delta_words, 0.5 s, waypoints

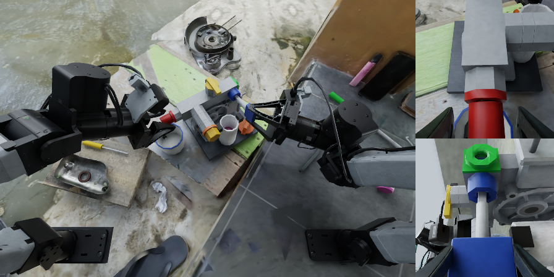R 110 404 237, -92 5 40, 4 100 -3, 46. L -102 411 223, 67 63 40, 51 0 -86, 50. Camera 692, 0 92 39, 100 0 0

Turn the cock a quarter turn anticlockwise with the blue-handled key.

R left 6 up 1 away 8 tipaway 0 close 46 L right 0 tipaway 0 close 1
